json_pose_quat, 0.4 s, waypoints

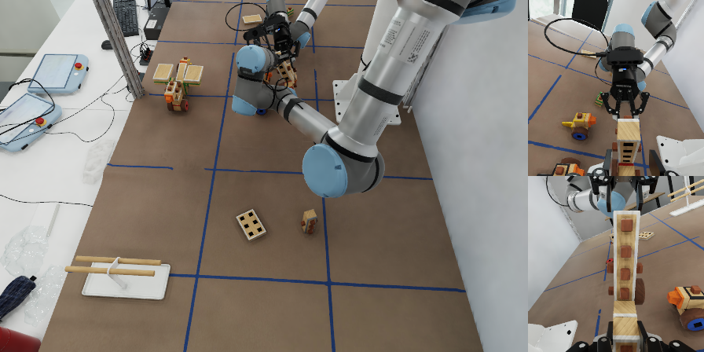R 336 -29 149, -20 86 -46, 92 1 -39, 32. L 387 102 267, -24 -79 -57, -93 1 38, 45. Camera 385 1124 1007, 2 -57 -82, -100 -4 0
{"right": {"position": [0.336, -0.029, 0.149], "rotation": [0.470, -0.667, -0.533, -0.222], "gripper": 0.032}, "left": {"position": [0.387, 0.102, 0.267], "rotation": [0.427, 0.680, -0.568, 0.180], "gripper": 0.045}}

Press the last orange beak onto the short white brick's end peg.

{"right": {"rotation": [0.471, -0.666, -0.533, -0.225], "gripper": 0.000}, "left": {"position": [0.382, 0.090, 0.254], "rotation": [0.428, 0.679, -0.568, 0.180]}}
